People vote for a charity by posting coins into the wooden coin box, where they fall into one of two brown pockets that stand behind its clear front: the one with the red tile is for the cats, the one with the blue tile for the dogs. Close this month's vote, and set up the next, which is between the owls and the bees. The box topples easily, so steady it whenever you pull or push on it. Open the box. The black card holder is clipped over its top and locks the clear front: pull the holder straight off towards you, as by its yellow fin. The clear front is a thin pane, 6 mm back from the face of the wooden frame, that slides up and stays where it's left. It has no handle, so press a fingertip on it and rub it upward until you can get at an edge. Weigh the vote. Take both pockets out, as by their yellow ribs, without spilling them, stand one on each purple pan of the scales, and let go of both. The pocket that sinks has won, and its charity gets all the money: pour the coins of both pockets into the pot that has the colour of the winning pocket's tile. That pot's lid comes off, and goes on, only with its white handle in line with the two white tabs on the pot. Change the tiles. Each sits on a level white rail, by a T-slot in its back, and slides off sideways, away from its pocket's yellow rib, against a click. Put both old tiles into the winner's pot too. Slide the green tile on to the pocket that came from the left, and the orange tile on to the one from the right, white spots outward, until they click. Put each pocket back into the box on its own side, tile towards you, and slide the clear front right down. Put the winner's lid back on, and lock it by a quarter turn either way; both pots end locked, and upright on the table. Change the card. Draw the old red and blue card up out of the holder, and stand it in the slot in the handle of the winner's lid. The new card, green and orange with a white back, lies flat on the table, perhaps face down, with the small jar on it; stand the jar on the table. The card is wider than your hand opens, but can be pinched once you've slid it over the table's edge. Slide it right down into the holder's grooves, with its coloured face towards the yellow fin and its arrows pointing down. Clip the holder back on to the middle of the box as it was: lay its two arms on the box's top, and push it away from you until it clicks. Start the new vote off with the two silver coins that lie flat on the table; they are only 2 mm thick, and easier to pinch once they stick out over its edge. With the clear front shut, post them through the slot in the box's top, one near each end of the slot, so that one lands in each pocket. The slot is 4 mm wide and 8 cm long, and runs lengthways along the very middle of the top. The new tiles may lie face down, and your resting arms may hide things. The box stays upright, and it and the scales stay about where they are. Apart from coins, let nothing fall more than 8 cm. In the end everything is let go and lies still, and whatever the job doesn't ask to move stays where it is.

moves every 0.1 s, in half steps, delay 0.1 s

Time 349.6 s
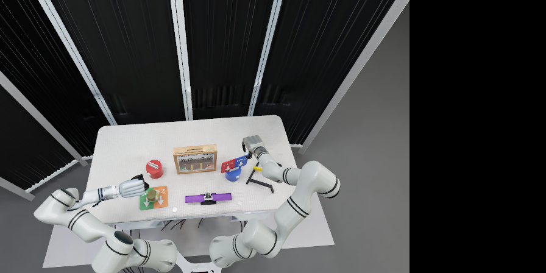C557 R548752393465593488480505598023e579657316 L417767361507585552599500487000e374688310

R567504515501530490500
R541504509500520496500
R530522502500520496500
R534542501501528492500
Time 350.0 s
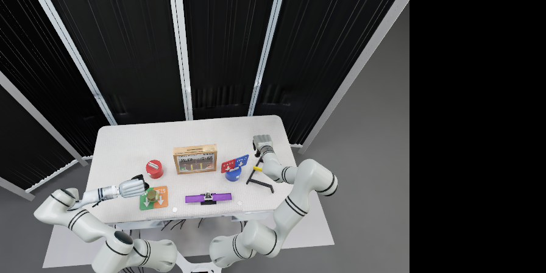C557 R558754395468595495498505600023e576658320 L417767361507585552599500487000e374688310

R533560493499532490500
R525564492501530490500
R515546493500520494500
R516546495500520494500
